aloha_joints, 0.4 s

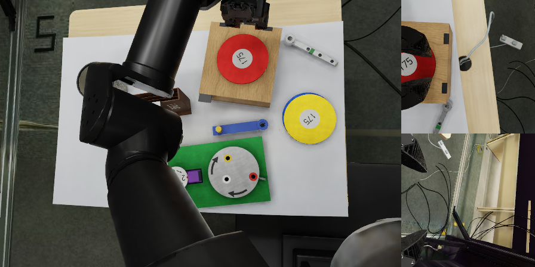R joints 8 -8 -19 -116 11 44 43, 486 -335 195, 79 22 -57, 27 -96 0, 92. L joints -44 33 -38 -70 102 76 56, 478 239 127, 14 -2 -99, -12 -99 0, 34. Camera 147 216 865, 10 17 -98, 3 -99 -17
[-0.767, 0.580, -0.664, -1.219, 1.777, 1.322, 0.984, 0.37, 0.133, -0.132, -0.332, -2.025, 0.188, 0.773, 0.742, 1.00]

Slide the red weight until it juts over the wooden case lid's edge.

[-0.847, 0.590, -0.780, -1.172, 1.788, 1.294, 0.913, 0.37, 0.133, -0.132, -0.332, -2.025, 0.188, 0.773, 0.742, 1.00]
